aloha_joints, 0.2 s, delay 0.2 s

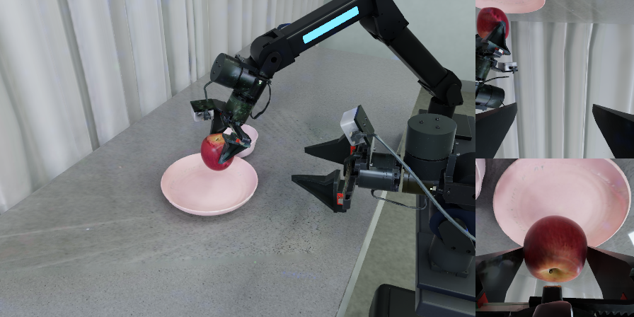R joints 34 139 115 -37 0 -3, 475 84 107, 38 29 -88, -61 79 -1, 80. L joints -2 4 0 -2 0 0, 246 249 235, 99 -2 -13, 2 100 0, 85. Camera 161 795 628, 29 -77 -57, -94 -35 0
[-0.028, 0.064, 0.000, -0.037, 0.003, -0.005, 1.00, 0.599, 2.426, 2.006, -0.642, 0.006, -0.060, 0.94]

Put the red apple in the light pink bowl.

[-0.028, 0.064, 0.000, -0.037, 0.003, -0.005, 1.00, 0.549, 2.354, 1.885, -0.592, 0.016, -0.037, 0.74]
